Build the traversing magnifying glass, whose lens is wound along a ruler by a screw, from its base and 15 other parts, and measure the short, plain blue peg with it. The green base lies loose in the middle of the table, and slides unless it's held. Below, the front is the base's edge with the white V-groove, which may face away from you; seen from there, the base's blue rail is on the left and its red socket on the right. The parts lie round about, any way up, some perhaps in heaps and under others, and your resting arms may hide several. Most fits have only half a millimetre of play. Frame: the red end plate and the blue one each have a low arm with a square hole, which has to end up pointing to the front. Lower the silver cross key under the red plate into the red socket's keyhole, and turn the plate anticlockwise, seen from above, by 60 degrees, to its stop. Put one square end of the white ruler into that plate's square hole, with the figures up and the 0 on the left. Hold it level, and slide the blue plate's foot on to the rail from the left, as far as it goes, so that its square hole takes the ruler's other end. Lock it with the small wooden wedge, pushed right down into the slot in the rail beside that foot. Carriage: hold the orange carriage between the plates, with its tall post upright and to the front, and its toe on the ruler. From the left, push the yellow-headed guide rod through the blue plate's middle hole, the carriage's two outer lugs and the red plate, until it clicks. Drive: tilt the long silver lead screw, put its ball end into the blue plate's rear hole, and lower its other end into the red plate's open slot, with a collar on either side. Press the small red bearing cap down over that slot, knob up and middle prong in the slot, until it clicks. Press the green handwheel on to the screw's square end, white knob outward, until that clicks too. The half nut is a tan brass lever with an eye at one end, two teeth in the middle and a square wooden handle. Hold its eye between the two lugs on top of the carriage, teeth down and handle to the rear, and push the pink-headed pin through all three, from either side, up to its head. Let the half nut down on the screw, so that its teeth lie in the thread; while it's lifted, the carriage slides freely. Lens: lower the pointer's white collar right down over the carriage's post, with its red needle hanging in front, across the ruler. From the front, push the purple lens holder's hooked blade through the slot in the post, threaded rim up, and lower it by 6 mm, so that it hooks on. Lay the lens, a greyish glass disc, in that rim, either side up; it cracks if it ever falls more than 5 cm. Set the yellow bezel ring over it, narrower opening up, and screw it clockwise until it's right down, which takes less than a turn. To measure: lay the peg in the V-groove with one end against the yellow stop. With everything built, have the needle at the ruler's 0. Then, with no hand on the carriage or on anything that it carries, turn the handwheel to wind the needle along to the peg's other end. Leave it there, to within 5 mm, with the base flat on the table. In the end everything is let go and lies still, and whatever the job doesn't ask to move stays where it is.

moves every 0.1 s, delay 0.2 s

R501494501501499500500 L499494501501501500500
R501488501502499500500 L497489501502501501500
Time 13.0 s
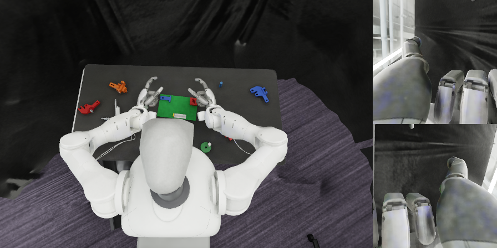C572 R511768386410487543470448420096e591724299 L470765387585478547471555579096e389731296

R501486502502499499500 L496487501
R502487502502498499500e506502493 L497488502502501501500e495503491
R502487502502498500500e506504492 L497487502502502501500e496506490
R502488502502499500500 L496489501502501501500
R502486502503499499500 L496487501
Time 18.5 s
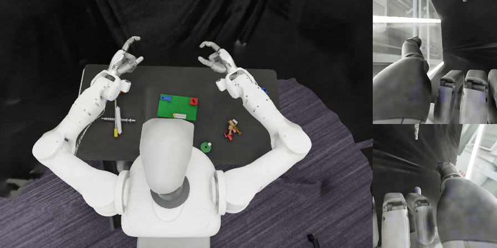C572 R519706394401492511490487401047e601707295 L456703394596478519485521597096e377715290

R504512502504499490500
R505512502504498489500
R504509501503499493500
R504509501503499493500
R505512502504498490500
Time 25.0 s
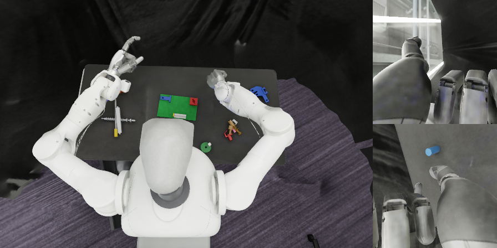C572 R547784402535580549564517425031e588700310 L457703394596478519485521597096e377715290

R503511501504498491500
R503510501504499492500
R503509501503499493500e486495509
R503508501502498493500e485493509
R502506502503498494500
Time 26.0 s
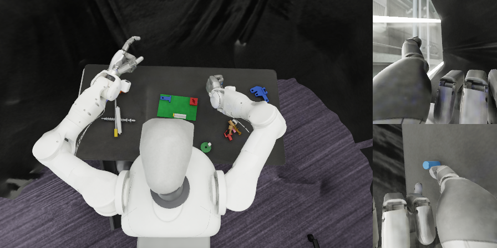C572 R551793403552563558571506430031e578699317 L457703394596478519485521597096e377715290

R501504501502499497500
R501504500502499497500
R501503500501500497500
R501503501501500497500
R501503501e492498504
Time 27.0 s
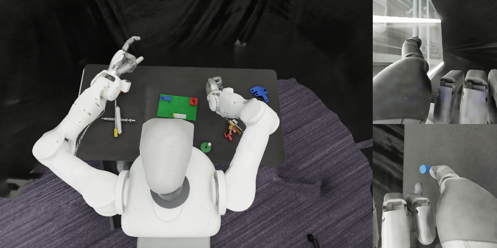C572 R552797403557555561573502431031e571699320 L457703394596478519485521597096e377715290

R501503501502500497500
R500503500
R500502500501499498500
hold
hold
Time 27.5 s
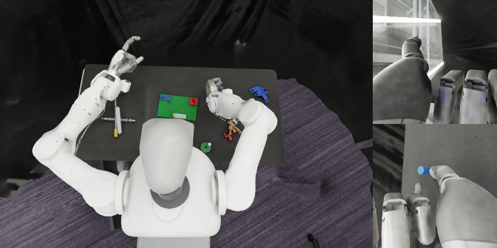C572 R552798403559551563573500432031e570701321 L457703394596478519485521597096e377715290

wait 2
R502503502500501500500
R504505503500502500500
R503506502
R502505502499502500500
R502505502
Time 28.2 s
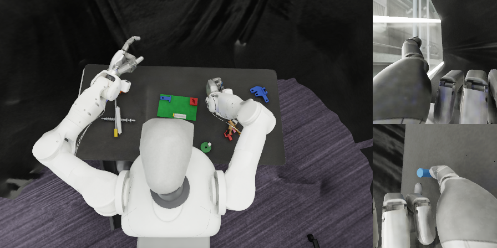C572 R554800404560550562572500431031e569702321 L457703394596478519485521597096e377715290

R501503501
R501503501
R502503502500501500500
R502503502
R501503501500501500500
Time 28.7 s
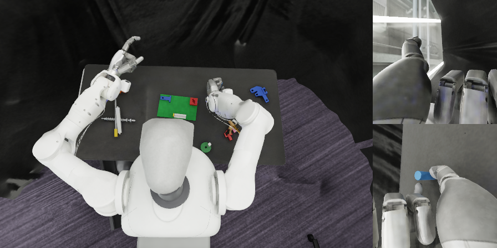C572 R555802405561551561571499430031e568704321 L457703394596478519485521597096e377715290

R501503501
R501503501500501500500
R501503501
R501503501
R501503501500501500500
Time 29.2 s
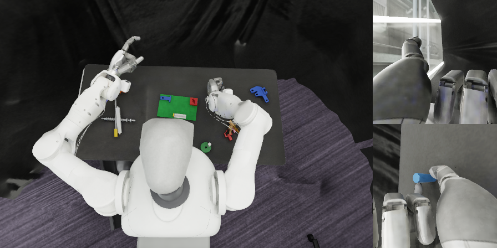C572 R556803406562550560570499428031e567706321 L457703394596478519485521597096e377715290

R501502501
R501502501
R501503501
R500502501
R500502501
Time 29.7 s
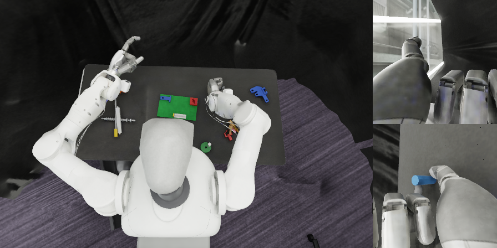C572 R556804407563550559569499428031e567708321 L457703394596478519485521597096e377715290

R501502501
R501502500
hold
hold
hold
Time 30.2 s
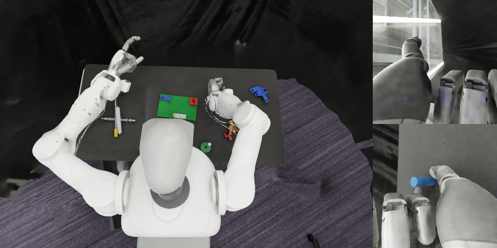C572 R557805407563550559569499428031e567708321 L457703394596478519485521597096e377715290

hold
R500500500500500500468
R500500500500500500468
R500500500500500500491
R500500500500500500491
R500500500500500500491
hold
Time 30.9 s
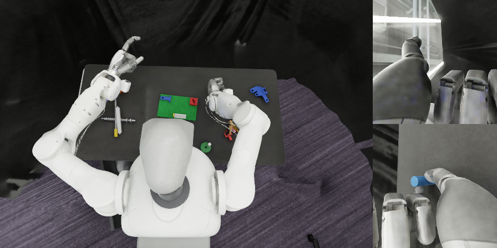C572 R557805407563550559569499428012e567708321 L457703394596478519485521597096e377715290

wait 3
R500494500
R500488500
R501486501
R501486500
R501490500
R496496497499502503491
R491499492497503506491
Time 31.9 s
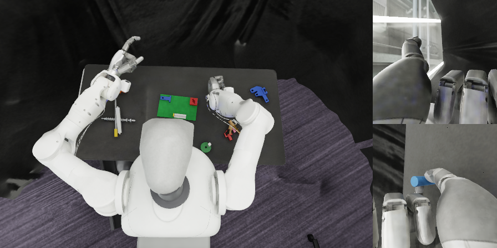C572 R557799407563551559569499428012e569704321 L457703394596478519485521597096e377715290

R490498491497504508491
R491497491497504508491
R493498494498503505491
R493498494498503505491
R491498492498503507491
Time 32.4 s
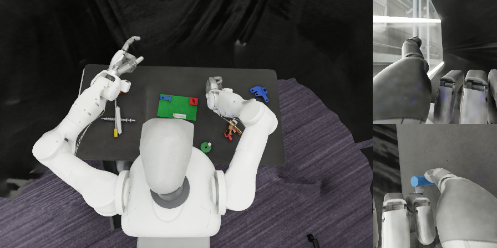C572 R552798403559560553565504424012e571701320 L457703394596478519485521597096e377715290

R491498492498503507491
R490498491497503507491
R492498493498503506491e511504495
R493498494498503506491e512505494
R492499492497503507491
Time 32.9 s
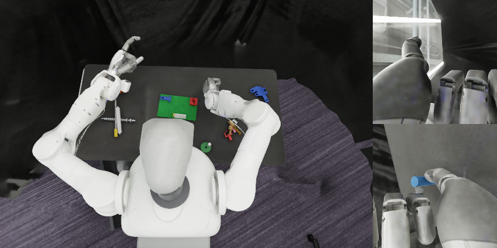C572 R546797399554569548560508420012e574700319 L457703394596478519485521597096e377715290

R491498491497503507491
R490498491497504507491
R493498494498503506491
R493499494498503506491
R491498492498503507491e509506494
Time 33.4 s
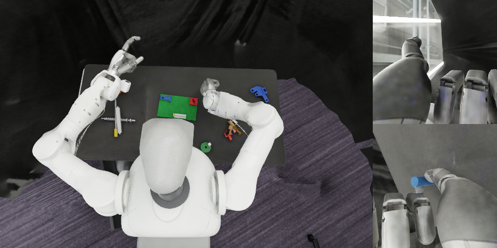C572 R541796395547578541554512416012e578701317 L457703394596478519485521597096e377715290

R490498491498503507491e510507494
R491499491497504507491
R493498493498503506491
R493498493498503506491
R491499492497503507491
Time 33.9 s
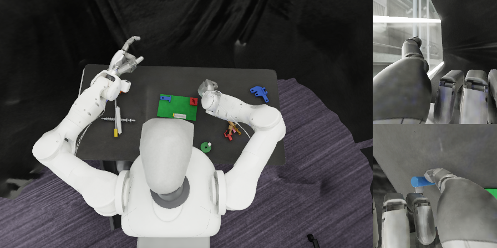C572 R536796391539585536547515413012e581703315 L457703394596478519485521597096e377715290

R490498492497503507491
R490498491497504507491e508508494
R493499493498503506491e507509494
R496500495499502504491 L502506498
R495499496499502504491 L504511496500499501500
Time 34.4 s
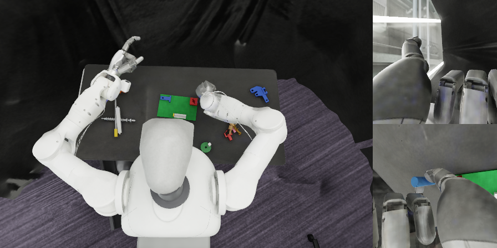C572 R530795387530591530540516410012e584705313 L457703394596478519485521597096e377715290

R494499495498502504491 L504513495
R494500495498502504491 L503513496
R495500495499502504491 L504513496499499501500
R495499495499502504491e505508495 L504513495
R494499495498502505491e505509495 L503513496499499502500
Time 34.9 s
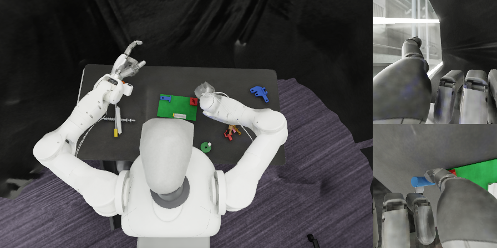C572 R527794384524594526535517408012e585706312 L458708392596479520484521597096e377716290

R496500495498502504491 L503512496
R496500496499502504491 L504512496
R495501495499502504491 L504512496499499501500
R494501495498502504491 L504512496
R494501495498502504491 L504513496
